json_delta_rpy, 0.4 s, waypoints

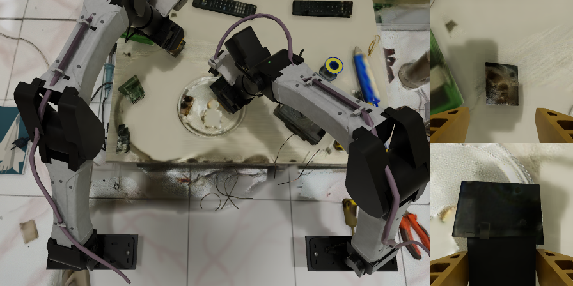R 395 -30 43, 23 27 -93, 74 -67 -1, 49. L 534 141 99, 32 -24 -91, -60 -80 0, 51. Camera 83 16 743, 25 0 -97, 1 -100 0

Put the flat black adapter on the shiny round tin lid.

{"right": {"position": {"x": 0.7, "y": -0.4, "z": -3.3}, "rotation": {"roll": 0.0, "pitch": 0.1, "yaw": 0.1}, "grip": 0.07}, "left": {"position": {"x": 3.9, "y": -5.5, "z": -25.2}, "rotation": {"roll": 0.3, "pitch": 0.0, "yaw": 0.5}, "grip": 0.70}}
